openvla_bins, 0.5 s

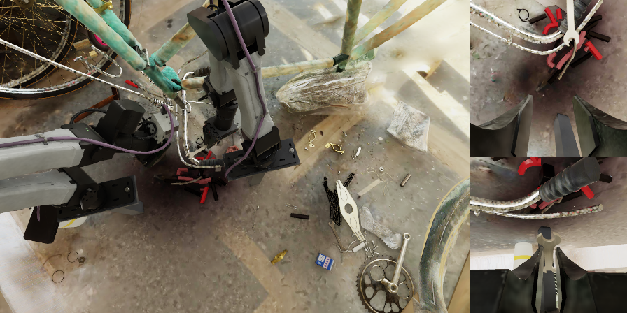R -88 -44 852, -22 51 83, 59 75 -30, 14. L -225 -19 749, 47 -2 88, 54 80 -26, 47. Camera 988, 0 -29 -96

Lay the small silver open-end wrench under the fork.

113 130 123 129 127 129 0 136 127 136 127 128 128 135
